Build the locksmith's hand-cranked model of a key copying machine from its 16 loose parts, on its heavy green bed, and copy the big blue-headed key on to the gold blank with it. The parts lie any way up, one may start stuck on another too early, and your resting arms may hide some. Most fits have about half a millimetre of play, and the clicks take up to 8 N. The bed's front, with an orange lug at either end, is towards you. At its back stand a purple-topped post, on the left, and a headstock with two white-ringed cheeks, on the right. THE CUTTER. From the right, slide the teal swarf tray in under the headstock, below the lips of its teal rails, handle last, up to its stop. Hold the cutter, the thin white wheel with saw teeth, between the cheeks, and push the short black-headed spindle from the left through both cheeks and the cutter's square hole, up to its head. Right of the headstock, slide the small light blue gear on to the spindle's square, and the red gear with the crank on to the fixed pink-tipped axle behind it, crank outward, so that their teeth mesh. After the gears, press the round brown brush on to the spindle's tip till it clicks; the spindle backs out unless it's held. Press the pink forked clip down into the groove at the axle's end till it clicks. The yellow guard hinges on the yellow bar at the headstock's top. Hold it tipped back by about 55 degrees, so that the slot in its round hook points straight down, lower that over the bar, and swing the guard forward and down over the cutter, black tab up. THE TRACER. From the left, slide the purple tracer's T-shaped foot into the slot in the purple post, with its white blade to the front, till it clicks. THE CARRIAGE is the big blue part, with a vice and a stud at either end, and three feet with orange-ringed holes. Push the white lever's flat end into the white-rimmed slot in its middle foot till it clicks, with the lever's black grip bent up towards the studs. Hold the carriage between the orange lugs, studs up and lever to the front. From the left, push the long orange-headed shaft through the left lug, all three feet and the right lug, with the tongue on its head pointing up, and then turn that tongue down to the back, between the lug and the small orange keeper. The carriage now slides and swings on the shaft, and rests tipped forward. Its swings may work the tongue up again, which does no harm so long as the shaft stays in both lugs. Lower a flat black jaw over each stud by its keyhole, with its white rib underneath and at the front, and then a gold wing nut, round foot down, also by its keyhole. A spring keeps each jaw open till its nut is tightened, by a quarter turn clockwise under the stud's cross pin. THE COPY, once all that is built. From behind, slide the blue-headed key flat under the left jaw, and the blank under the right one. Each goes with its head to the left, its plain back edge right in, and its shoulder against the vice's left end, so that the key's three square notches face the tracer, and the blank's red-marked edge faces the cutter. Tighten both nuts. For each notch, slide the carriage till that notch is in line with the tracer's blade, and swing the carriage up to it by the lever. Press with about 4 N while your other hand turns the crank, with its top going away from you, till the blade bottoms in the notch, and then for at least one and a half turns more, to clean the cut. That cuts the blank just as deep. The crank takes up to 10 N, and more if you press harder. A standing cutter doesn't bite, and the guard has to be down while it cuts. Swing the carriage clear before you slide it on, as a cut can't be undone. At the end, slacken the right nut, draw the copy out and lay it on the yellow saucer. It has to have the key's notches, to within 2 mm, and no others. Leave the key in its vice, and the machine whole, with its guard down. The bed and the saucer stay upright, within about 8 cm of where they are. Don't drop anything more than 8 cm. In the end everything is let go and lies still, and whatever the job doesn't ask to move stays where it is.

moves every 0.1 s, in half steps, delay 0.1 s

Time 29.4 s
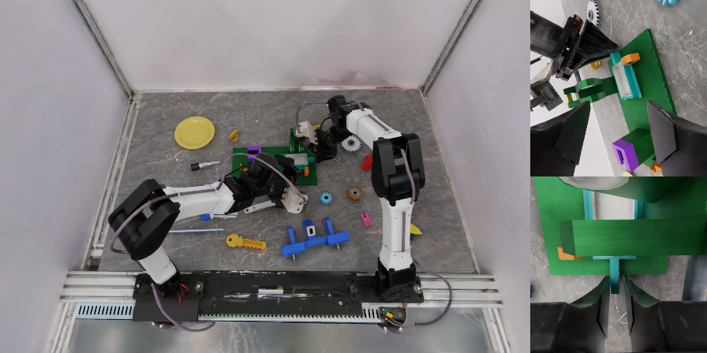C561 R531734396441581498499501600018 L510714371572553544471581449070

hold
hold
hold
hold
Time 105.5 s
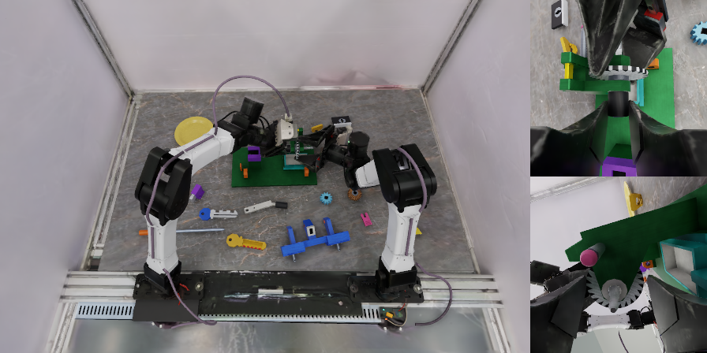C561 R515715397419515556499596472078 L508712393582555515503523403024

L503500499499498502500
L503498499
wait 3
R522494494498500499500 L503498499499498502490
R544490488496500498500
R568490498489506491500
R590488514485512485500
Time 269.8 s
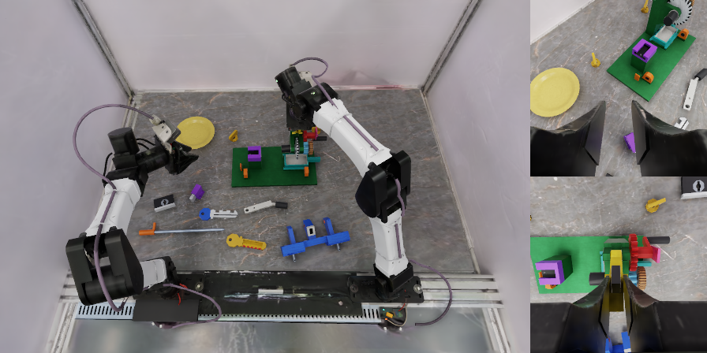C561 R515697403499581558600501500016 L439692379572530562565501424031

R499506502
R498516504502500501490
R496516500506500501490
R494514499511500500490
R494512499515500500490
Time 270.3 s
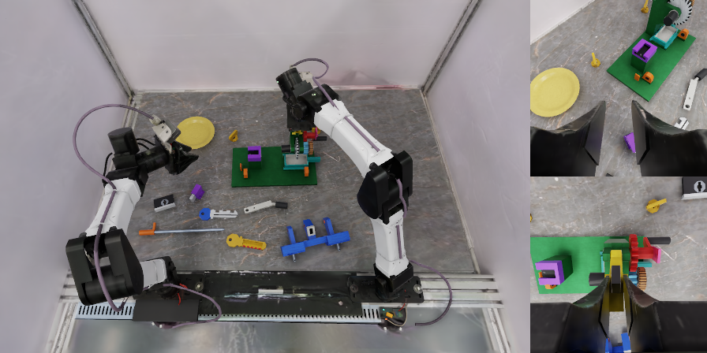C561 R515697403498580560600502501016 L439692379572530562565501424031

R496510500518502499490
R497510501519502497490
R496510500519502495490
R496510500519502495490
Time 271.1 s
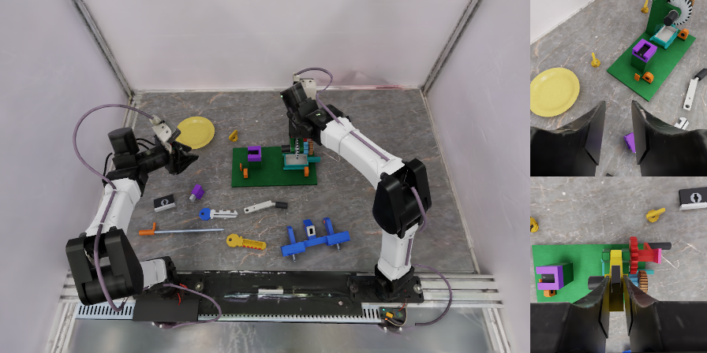C561 R516698401496570572600504501016 L439692379572530562565501424031

R496508500524502495490
R496508500522504494490
R497508501523504497490
R497508501521504496490
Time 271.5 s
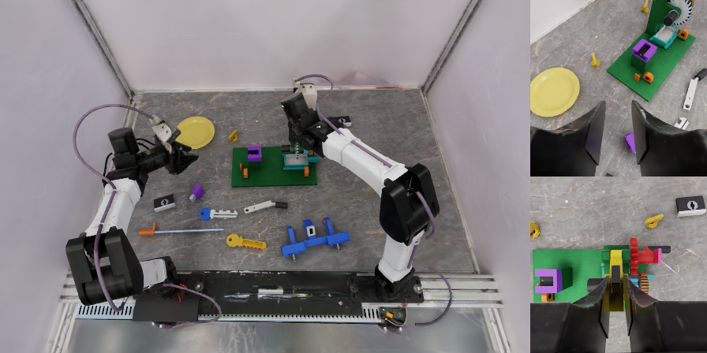C561 R516699400496562578600504501016 L439692379572530562565501424031

R497508501523502497490
R497508503523504497490
R497506503523504497490
R497506503528504496490
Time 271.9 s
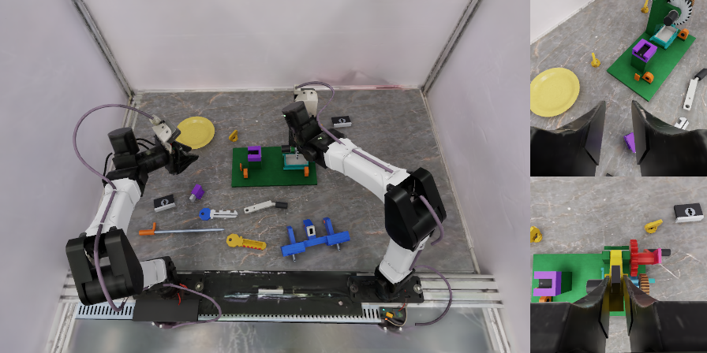C561 R516699400496555583600504502016 L439692379572530562565501424031

R496506500531504498490
R497506501534504497490
R497504501534506497490
R497504501533506499490
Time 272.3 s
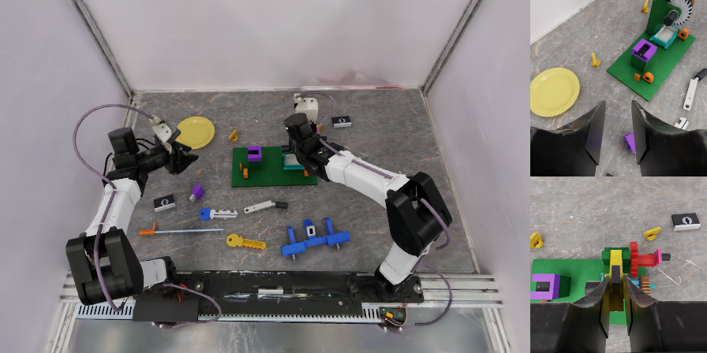C561 R516700399496544590600504503016 L439692379572530562565501424031

R497504501533506499490
R497502501533506499490
R497502501533506499490
R497502501532506501490
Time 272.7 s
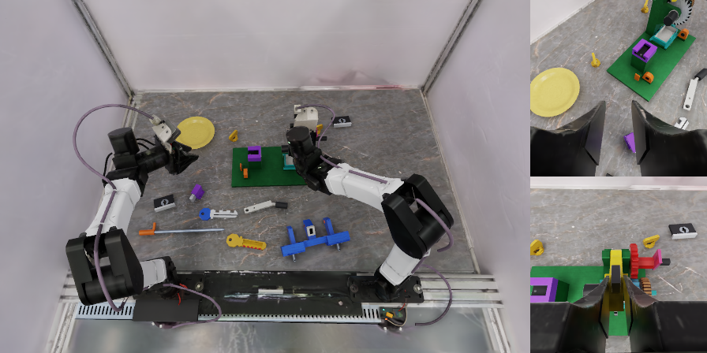C561 R516702398496532595600503503016 L439692379572530562565501424031

R497502501532506501490
R497500501532508501490
R497500501534508501490
R497500501533510503490
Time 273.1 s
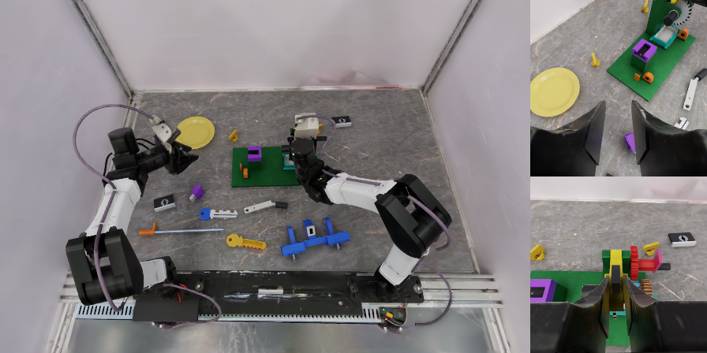C561 R516703398495521598600502505016 L439692379572530562565501424031

R497502501533510503490
R497504501529508504490
R497506501527508503490
R497506501523506503490
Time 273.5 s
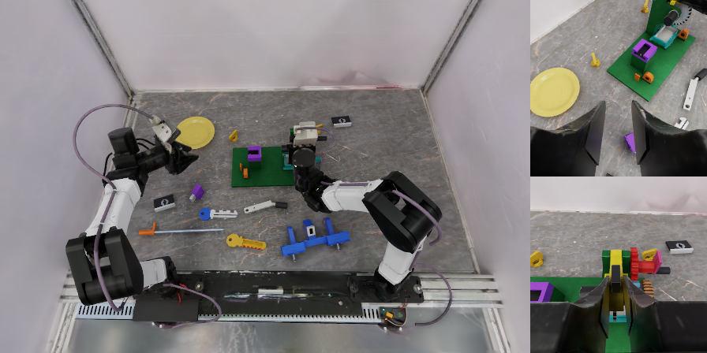C561 R516704397496509599600501504016 L439692379572530562565501424031

R499504502517506505490
R499504502513506505490
R499502502508504506490
R499502502507504505490
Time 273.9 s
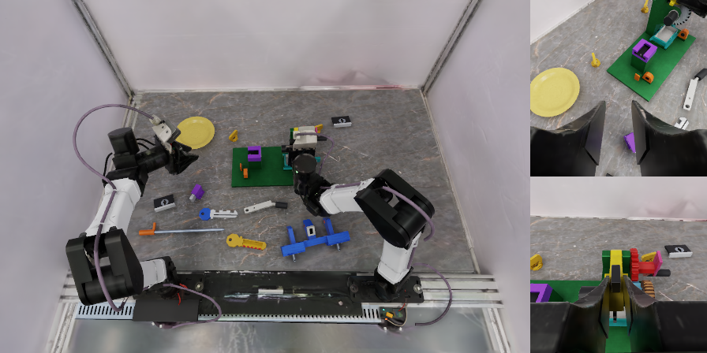C561 R516704397496504600600500504016 L439692379572530562565501424031

R499502502507504505490
R497502501507504505490
R499502502507504505490
R499500502505504504490
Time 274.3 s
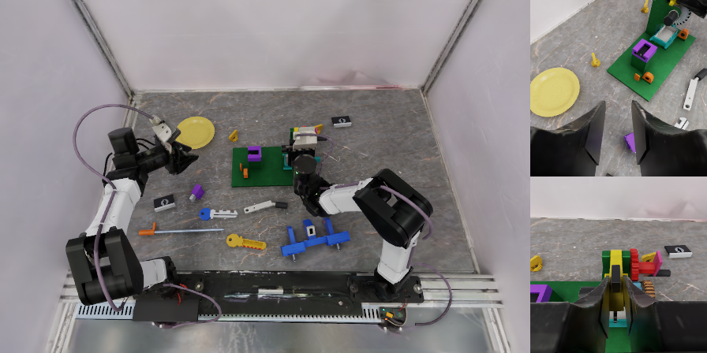C561 R515704397497503600600501503016 L439692379572530562565501424031

hold
hold
hold
hold
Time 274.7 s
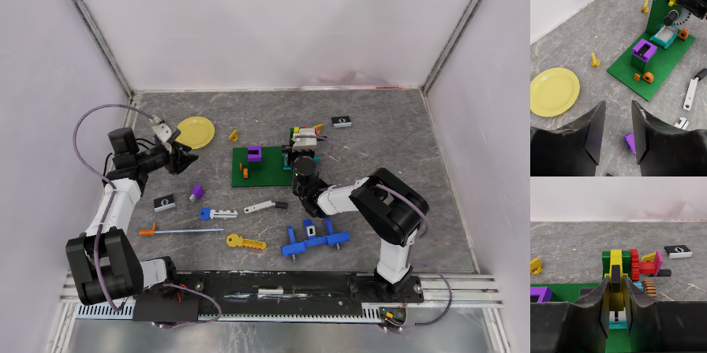C561 R515704397498501600600502502016 L439692379572530562565501424031

R500500500502500501517
R500498500502500501517
R500500500502500501516
R500510500
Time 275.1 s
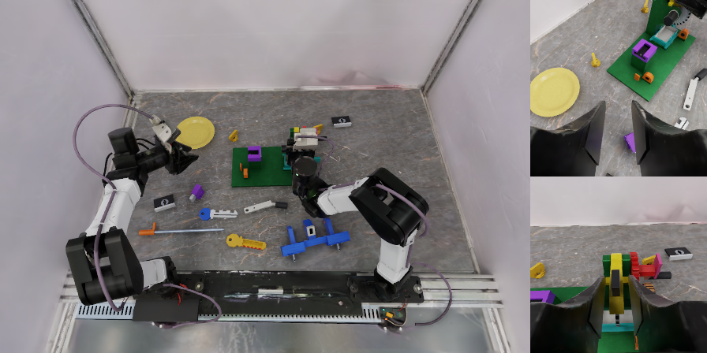C561 R515703398499498600600504501031 L439692379572530562565501424031

R499516497494498493500
R499518497494498493500
R499518497494498493500
R499516497493498495500
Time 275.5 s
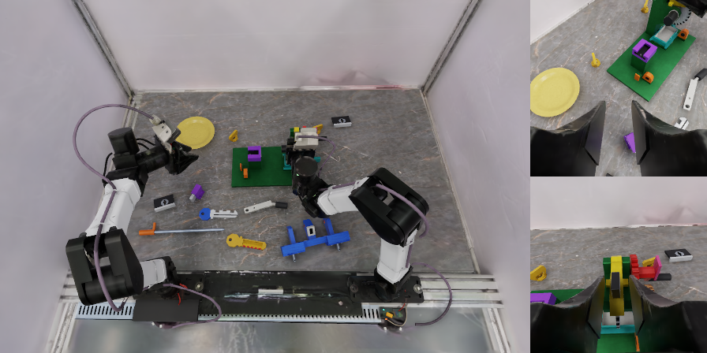C561 R515702398499498600600505501031 L439692379572530562565501424031

R499516497493498495500
R501512498495500496500
R500506500
hold
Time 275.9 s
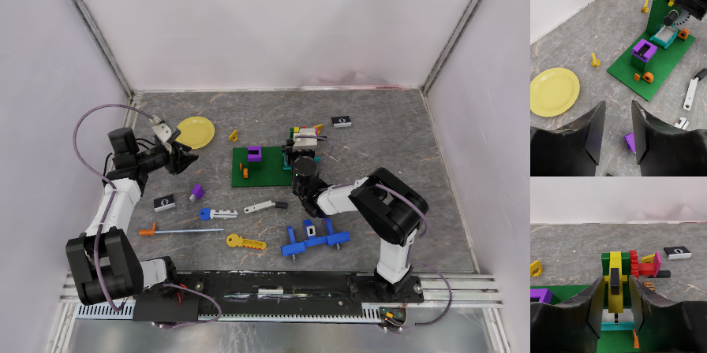C561 R516704398499500600600502501031 L439692379572530562565501424031

hold
hold
hold
R501488483 L503518493491492505507
R504478465498500499500 L504538484481482509507
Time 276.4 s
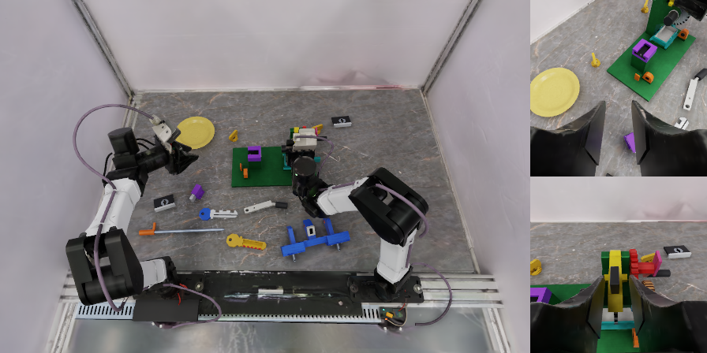C561 R516704397499501600600502501031 L439692379572530562565501424032

R503454458496496494500 L502554475472472514505
R506418459495492491500 L500566465464466517500
R521392487496486490500 L492560462466464518500
R533394510492480483500 L483560464466464518500
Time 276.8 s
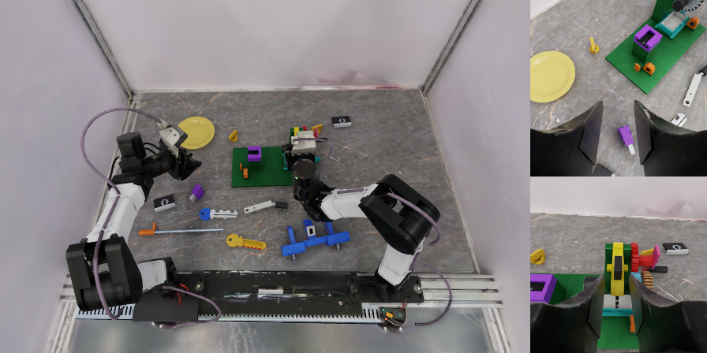C561 R515700392496504600600498505031 L440698377565540565571499430038

R529416523491476481500 L480554465471466516500
R542438535486472477500 L477556462471466518500
R544456530482464475500 L476558455470464520500
R550472521480456476500 L472560449471462522500
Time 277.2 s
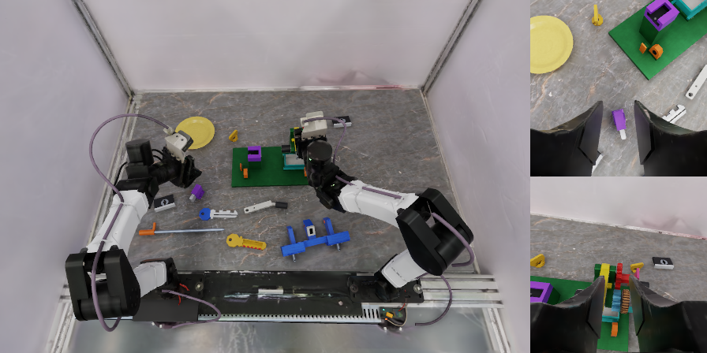C561 R522689395488510599599491513031 L438705372552553567580497440038

R553476514479452478500 L467562445472460525500
R549480497481448483500 L469562454475464522500
R547484485479444487500 L473560467481470518500
R546478469481442494500 L480554485486478512500
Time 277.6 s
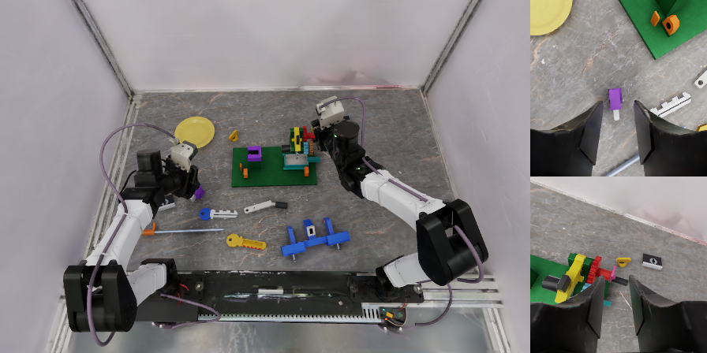C561 R533690399473525593594483531031 L436713366537565566587500451038

R546468459483440499500 L487550495492484508500
R546458443488440508500 L493530506498490506500
R542454431490440513500 L496514509503492503500
R521456441497452512500 L498502510504494502500
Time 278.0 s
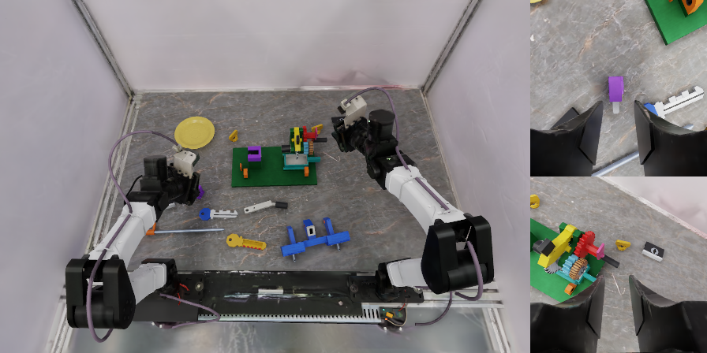C561 R545691395455536582585489552031 L434720364531571564590500456038

R509470443501456513500 L499498508506494502500
R501482446503462514500 L498500506504494502500
R507488449505466515500 L498500504
R515498454505474513500
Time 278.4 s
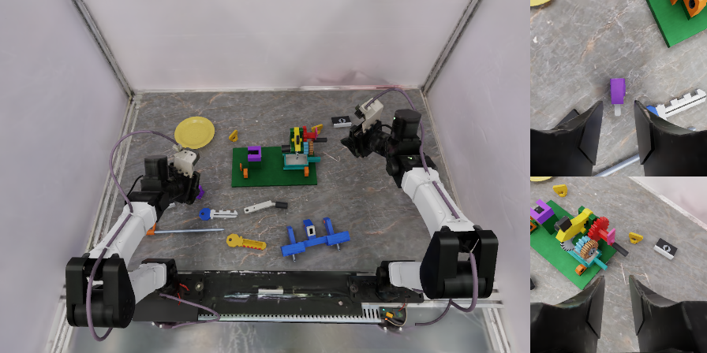C561 R549690388440536572576496565031 L434720364530570565590501457038

R505502458506478511500
R499502467507480509500
R498496473508484508500
R502488481510488507500
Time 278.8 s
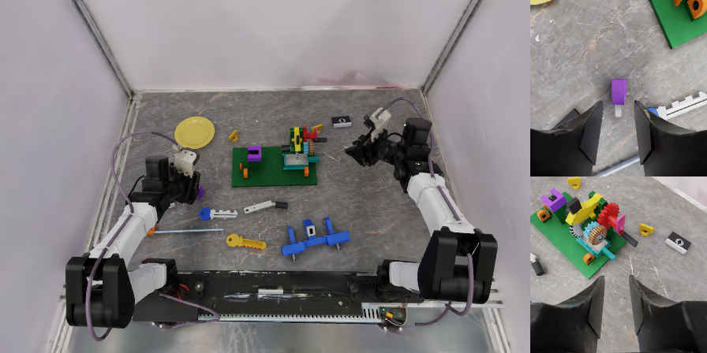C561 R551694383433535566571502571031 L434721365528570566591502459038

R503486484513490505500
R504486486513490505500
R504484486513492505500
R504478491514492504500
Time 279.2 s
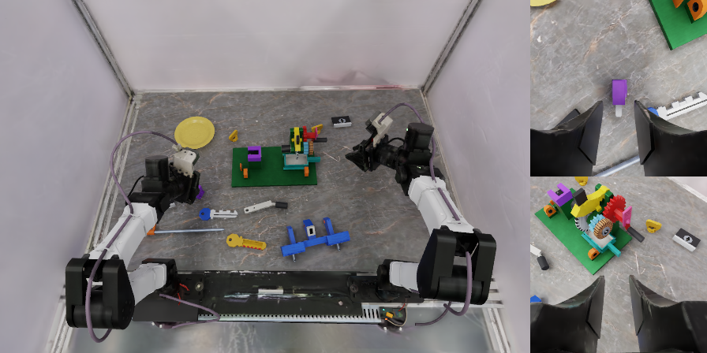C561 R552697381430534563568505573031 L434720365528569566591502459038

R501476494514494504500
R502474496514494502500
R502474496514496502500
R501474498513496501500
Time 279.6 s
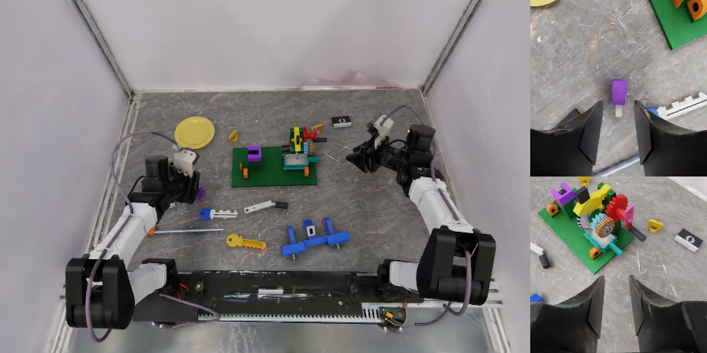C561 R552698380429533562567505574031 L434720365528569566591502459038

R501474498513496501500
R501474498513496501500
R503476499511496500500
R502482501508498501500
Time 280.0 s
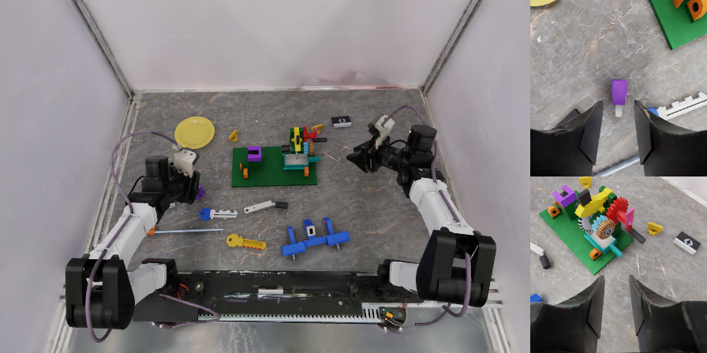C561 R552696380428530563567503574031 L434720365528569566591502459038

R500494500
hold
hold
R501504498
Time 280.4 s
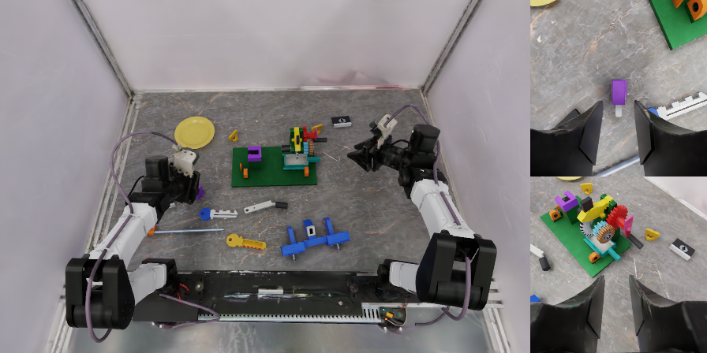C561 R552694380427528563566501575031 L434720365528569566591502459038

R501504498
R500504500
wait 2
L502520505498504499500
L502534510497506501500
L503544512497508501500
L501532513500506500500
L504520517506506501500
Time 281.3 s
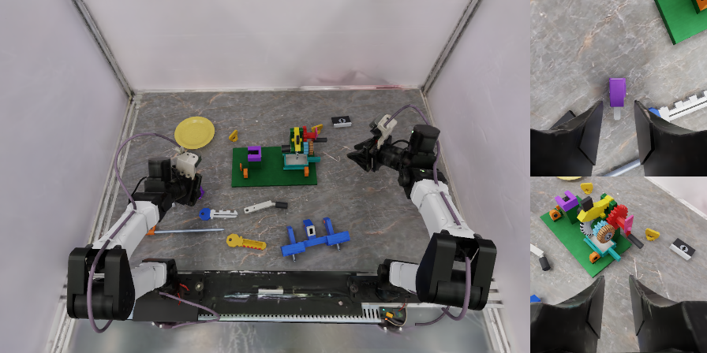C561 R552694380427528563566501575031 L434725364529572563591500458038

L504512521509504499500
L506516518506504501500
L505516515
L505514515
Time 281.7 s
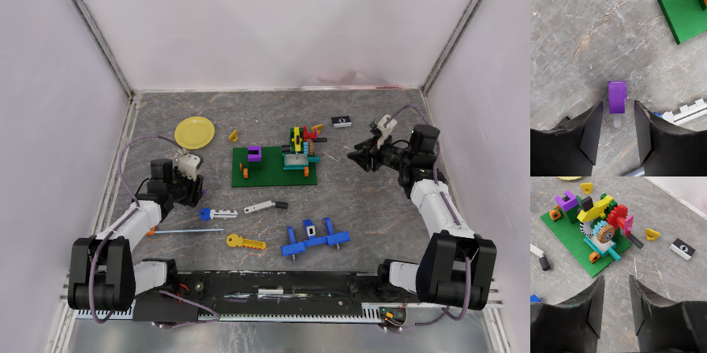C561 R552694380427528563566501575031 L435728366530571564590501457038

L505514515
L503516512
L502516510
L502508510
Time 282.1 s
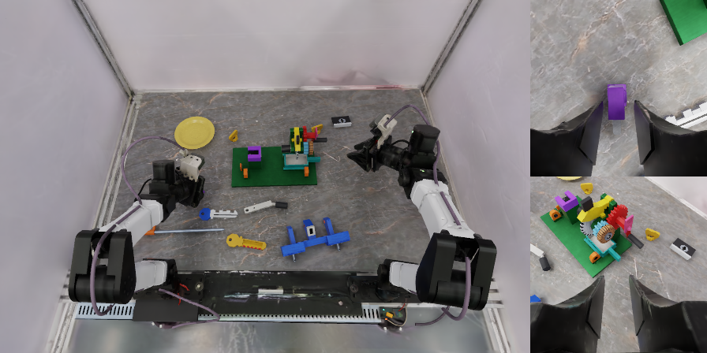C561 R552694380428528563566501575031 L435731366530571564590501456038

L501504509
L501500509
L501502507
L499502506
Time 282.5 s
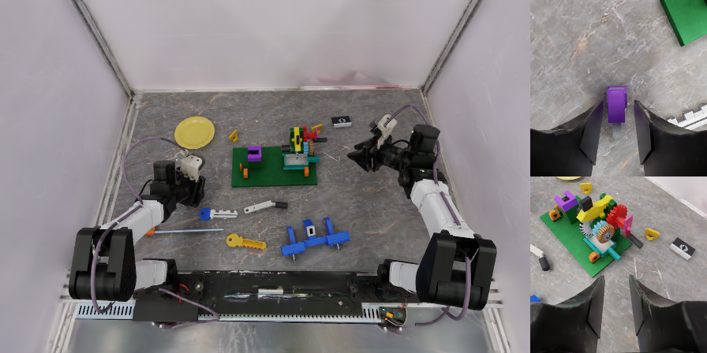C561 R552694380428528563566501575031 L435731367530570564590501456038

L500504504
L500502504
hold
hold
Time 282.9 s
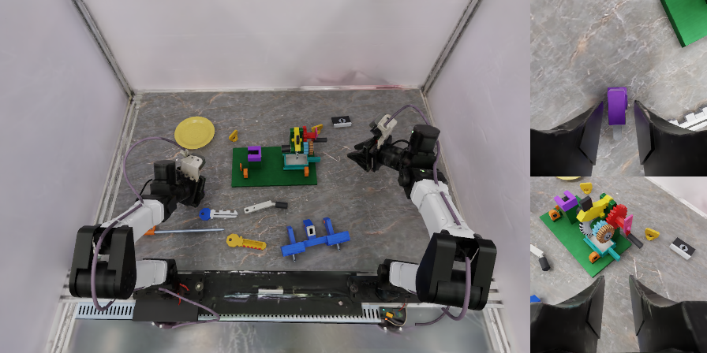C561 R552694380428528563566501575031 L436732367530570564590501456038

hold
L500500500500502500462
L500500500500502500462
L500500500500500500473
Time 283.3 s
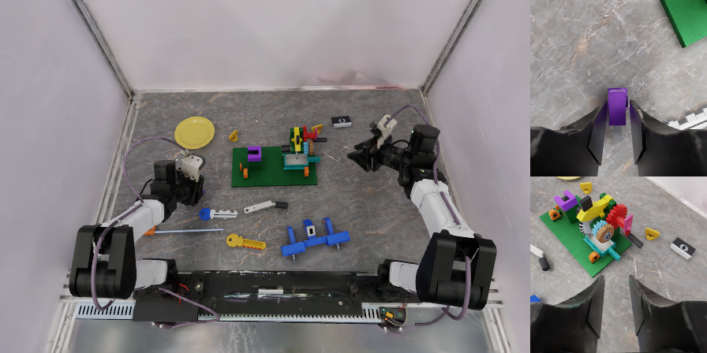C561 R552694380428528563566501575031 L435732368530570565590502456024

L501502498498500499479
L501500498498500499479
L501502498498500499479
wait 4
L500476496
L499452493
L513428510498488499490
L526404535503478499490
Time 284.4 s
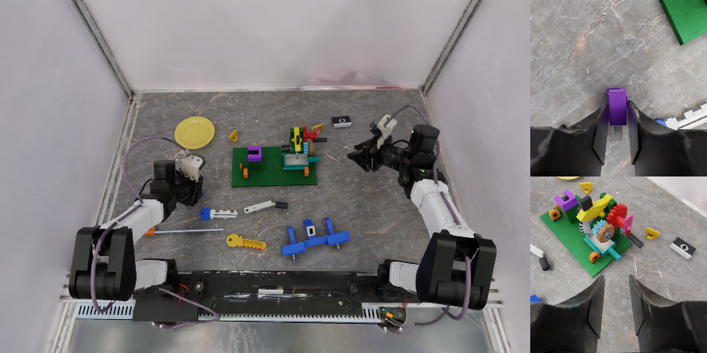C561 R552694380428528563566501575031 L436730366531571563589501455021

L546414561506468501490
L550436567504458500490
L545462567503452499490
L525478554502456501490
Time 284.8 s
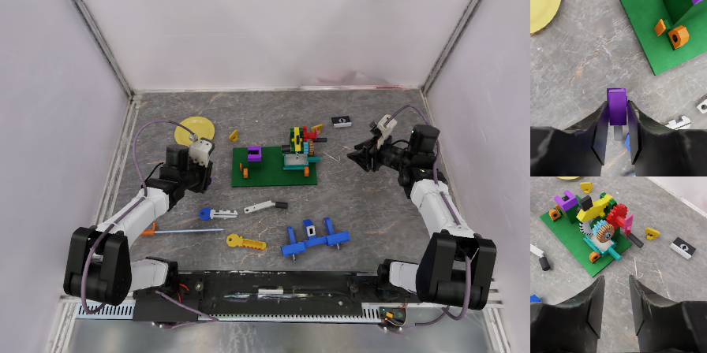C561 R552694380428528563566501575031 L446720373528570565591501460021

L524468562506454501490
L531458570509454499490
L548454581512454498490
L537458566512460498490
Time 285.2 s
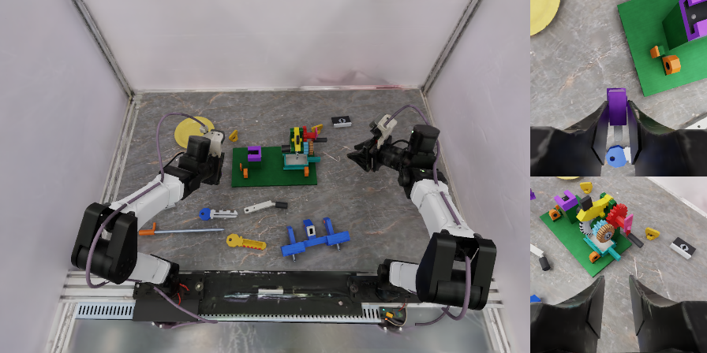C561 R552694380428528563566501575031 L453720380519573566596500473021

L533462562511458500490
L525464558509458499490
L533462562509460499490
L524464551511466500490
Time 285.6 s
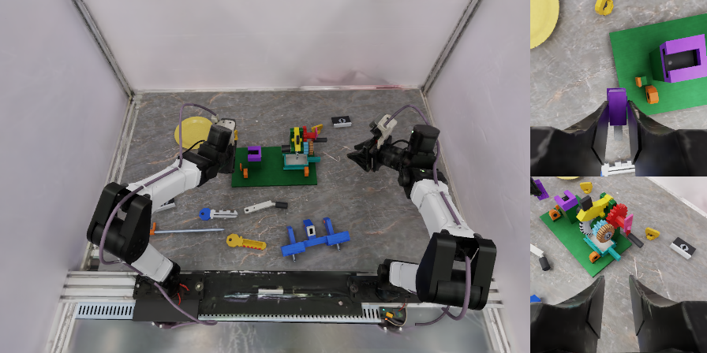C561 R552694380428528563566501575031 L462718387511572568599500485021

L516466539510470502490
L511470531510472502490
L513470531510476502490
L512470529510478502490
